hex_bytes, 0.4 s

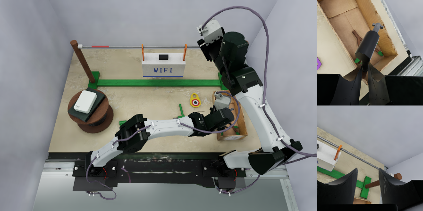R 208 535 569, -17 18 97, 83 -50 24, 40. L 311 832 369, 62 54 57, 78 -36 -51, 12. Camera 957, 1 88 48, 100 -1 0

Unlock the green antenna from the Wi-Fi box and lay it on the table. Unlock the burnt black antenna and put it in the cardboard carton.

8008008008008008008C170C8E69147BC8787E4FFF
